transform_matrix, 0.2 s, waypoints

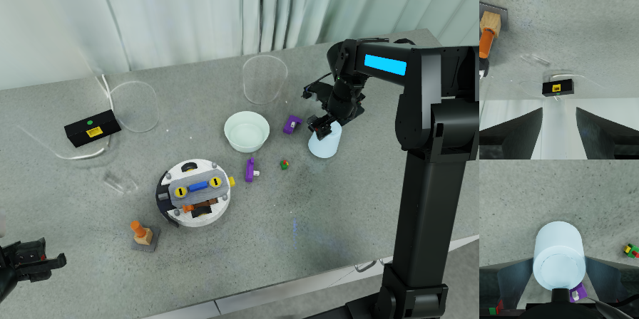R 419 -337 82, 1 -1 -100, -33 94 -1, 63. L 249 302 213, 71 -6 -71, 9 100 0, 36. Camera 28 15 713, 50 -15 -85, -26 -96 1
right matrix: -0.944 -0.328 0.010 0.419 -0.329 0.944 -0.011 -0.337 -0.006 -0.014 -1.000 0.082; gripper: 0.063
left matrix: -0.703 0.091 0.706 0.249 0.066 0.996 -0.063 0.302 -0.708 0.003 -0.706 0.213; gripper: 0.036

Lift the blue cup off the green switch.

right matrix: -0.941 -0.337 -0.009 0.417 -0.337 0.941 0.007 -0.335 0.006 0.010 -1.000 0.072; gripper: 0.022
left matrix: -0.703 0.094 0.705 0.249 0.068 0.996 -0.065 0.302 -0.708 0.003 -0.706 0.213
